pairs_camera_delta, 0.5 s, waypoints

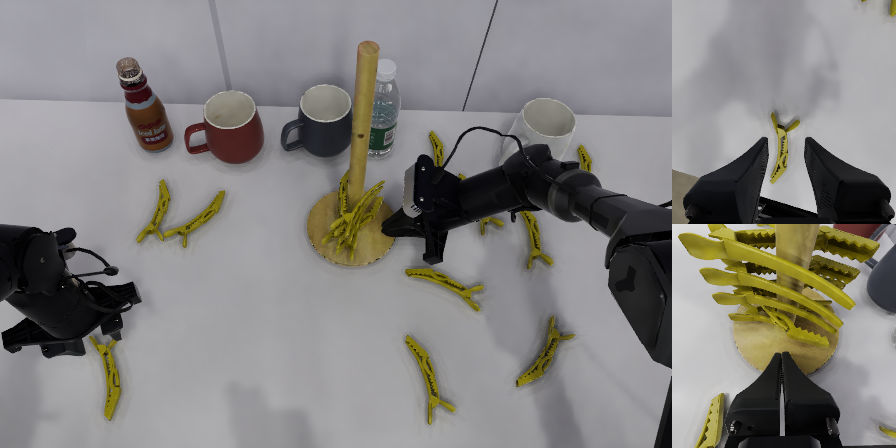R 82 6 790, -73 29 62, 9 -86 50, 0. L -296 140 667, -2 51 86, 90 -36 24, 37. Camera 695, 2 -53 -85

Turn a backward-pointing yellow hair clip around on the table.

R: position x=+5 y=+12 z=+11 rotation rx=-1.4 ry=+1.2 rz=-0.8 | L: position x=+0 y=+7 z=-2 rotation rx=-0.8 ry=-0.1 rz=+0.0 grip=+1
